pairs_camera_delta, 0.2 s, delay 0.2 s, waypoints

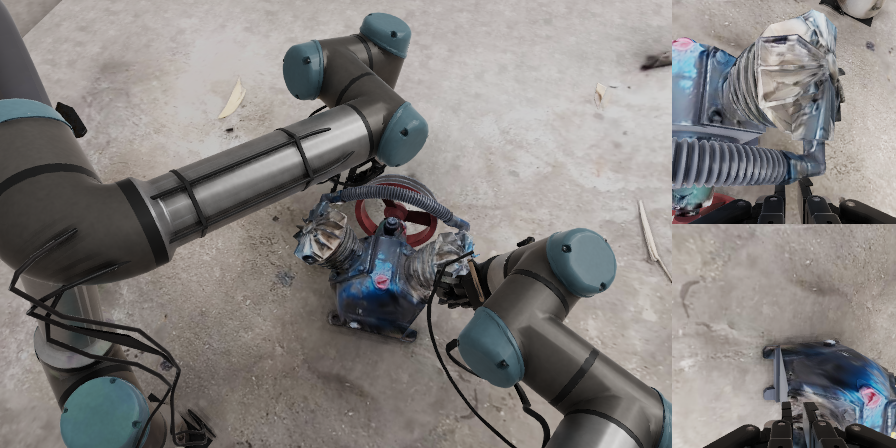R 185 123 850, -27 26 93, -92 -37 -16, 13. L 7 -65 965, -22 69 69, -96 -28 -2, 14. Camera 1011, 0 -55 -83

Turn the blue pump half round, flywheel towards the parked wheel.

R: position x=+18 y=-15 z=+11 rotation rx=-0.1 ry=-5.7 rz=-8.5 grip=-1 | L: position x=-24 y=+17 z=-13 rotation rx=-0.7 ry=-6.0 rz=-9.1 grip=-1
